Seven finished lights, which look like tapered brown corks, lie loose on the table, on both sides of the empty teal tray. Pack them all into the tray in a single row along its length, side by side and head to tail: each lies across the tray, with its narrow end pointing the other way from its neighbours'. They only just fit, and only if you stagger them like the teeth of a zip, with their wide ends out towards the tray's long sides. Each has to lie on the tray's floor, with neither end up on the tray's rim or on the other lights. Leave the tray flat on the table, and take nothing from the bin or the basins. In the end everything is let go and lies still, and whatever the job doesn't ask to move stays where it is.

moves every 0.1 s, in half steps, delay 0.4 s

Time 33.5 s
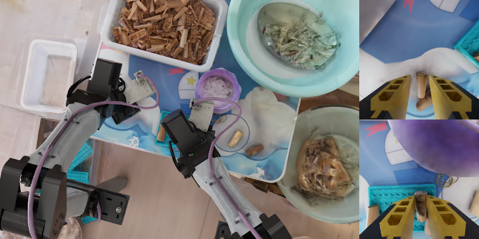C585 R512739268508591540598499481020 L467741286528595517551500414032

hold
R502500501500500500514 L502498501501500498487
R502500501500500500506 L502498501501500498487
L502498501501500498493
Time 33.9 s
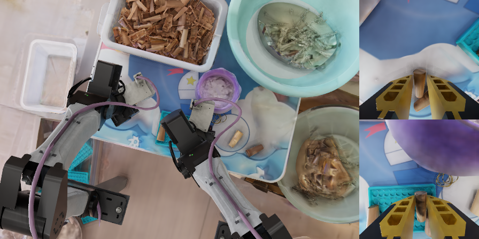C585 R512739268508591540598500480020 L466742285526595516553500415025

L502498501501500498493
L502498501501500498493
hold
hold
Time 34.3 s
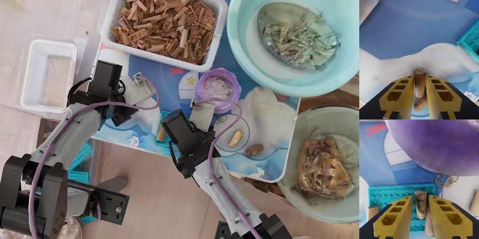C585 R512739268508591540598500480027 L466742285526595516553500415020

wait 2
L501488498
L501478498
R500488500 L501458498
R500478500 L502438501
R500458500 L510430500501488498490
R499438502 L518434493500476500490
R516420495503508502500 L527450477497464500504
R535410483506518502500 L527462470496454502500
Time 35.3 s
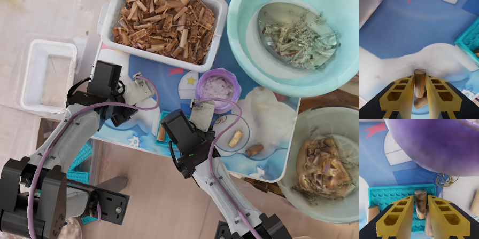C585 R512739268509591540598500480026 L466740285526595516553500415020

R537428480504516501500 L515474479498460503490
R556452472501524498506 L510484483498458503490
R570472462498528499506 L509494482498458503504
R583482452498532499500 L511496478499456504500
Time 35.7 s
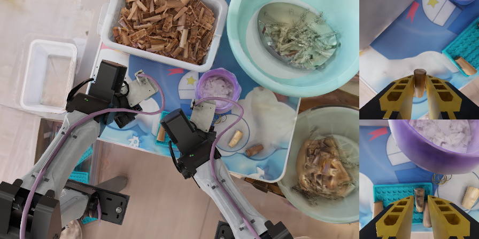C585 R513734267509591539598499479026 L471731283526595519560500420020

R588488448500534500500 L514496478499456504490
R584492450503534500500 L513494482502454504490
R581498455503532500500 L511494486502454504504
R567510463503528500500 L514496481502450504500
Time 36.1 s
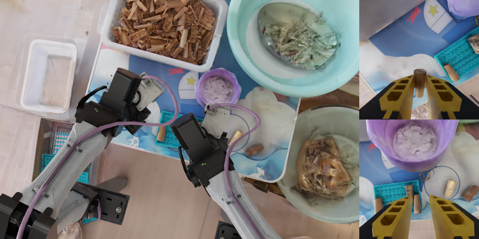C585 R521728263514591539595499469031 L475729279522595522573499431020

R553518472503524500500 L515498479502448504490
R535514483504518501500 L509498484504454505490
R517502498506512502500 L506500489504456505504
R505488506508506503500 L503502492504458505500
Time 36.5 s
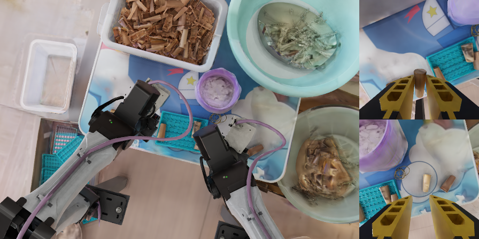C585 R534729255520591536589498454031 L480729275518595524584498445020

R501484508508504503500 L503504492504460505490
R502484507508504503500 L504502495504466505490
R502486507508504503500 L500500500505474506504
R502486507506504502500 L499500504505478506500
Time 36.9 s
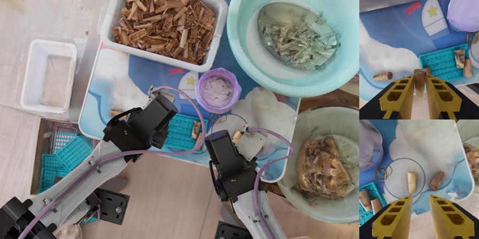C585 R540733251524592532585496447031 L484729271513595527592498461020

R502490504504504501500 L501500506505480506490
R502494501 L502502504505480506490
R502494501 L504500505506480505504
R502496501 L503498510506484505500
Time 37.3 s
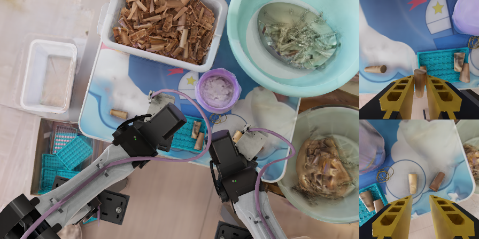C585 R540732252523591534585498447031 L486731268509596527596498474020

L500494513506488505490
L498492516506492505490
L498490516508494506504
L498490513508496506500
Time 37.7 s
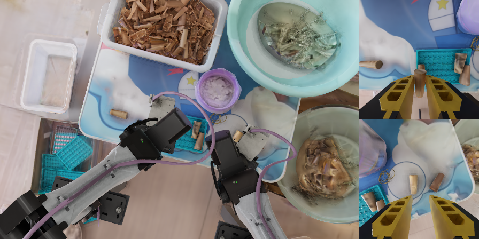C585 R540731252523591535584499445031 L487732266506596527598499481020

L498490513508498506490
L496492512506498505490
R498498503 L497496508503498502504
L495498504
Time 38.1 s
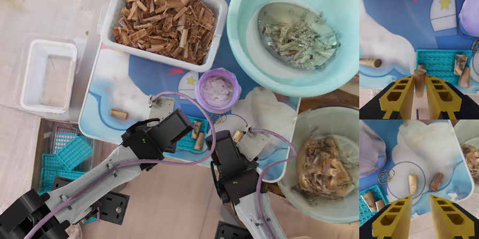C585 R540731252524591534584499445031 L487733266505596528599499484020

L497500500499500502490
hold
L501500498500502500504
hold
